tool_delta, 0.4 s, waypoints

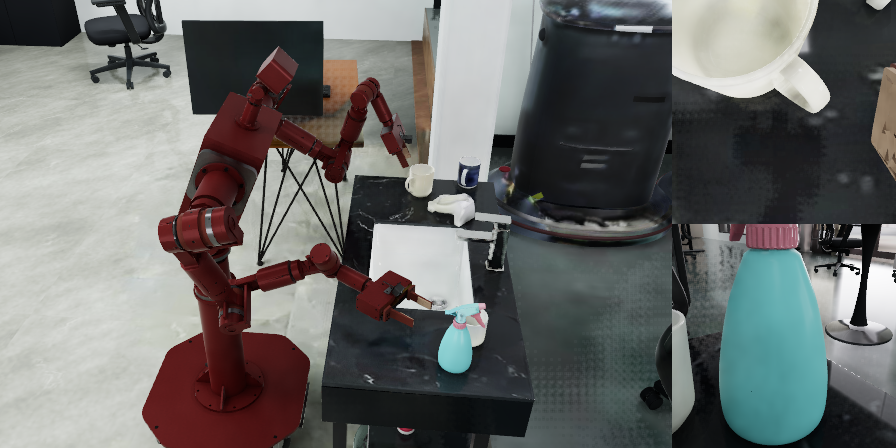R 205 1086 1196, 77 0 -64, -64 0 -77, 74. L 236 1050 1925, 44 89 -8, -19 1 -98, 57. Base. Camera 1193, 0 56 83, 100 0 0

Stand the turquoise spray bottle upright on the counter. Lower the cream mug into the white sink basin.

R501499500501499499501 L499499500501500499499 B520499499
